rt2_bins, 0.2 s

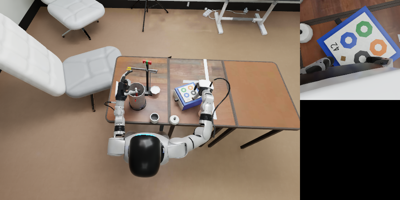R 414 -302 121, 6 40 -91, 97 -22 -3, 64, tips -20 95 174, -20 173 178, -20 111 95, -39 113 88, -57 125 83. L 389 86 278, 22 -87 43, 82 41 41, 104, tips 4 71 174, 4 198 174, 13 112 98, 34 115 95, 53 125 92. Camera -173 -20 1067, 49 1 -87, 4 -100 0

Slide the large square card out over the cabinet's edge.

0 135 133 126 124 129 129 78 128 128 128 128 128 128 128 128 128 128 128 128 128 128 128 128 128 128 128 128 128 0 128 128 128 128 128 128 128 128 128 128 128 128 128 128 128
